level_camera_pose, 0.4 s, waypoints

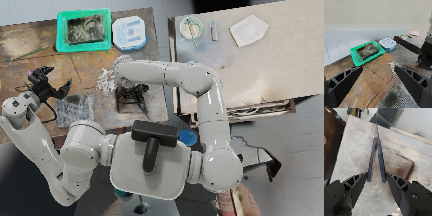R -109 1666 328, 8 99 -15, -89 0 -45, 46. L -388 1509 369, 45 58 68, 84 -2 -53, 90. Camera 1691, 0 99 16, 100 0 0
R473916332508599485411500455046 L403877342545558568584498447090

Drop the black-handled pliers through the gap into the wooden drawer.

R473906326502599487400502496001
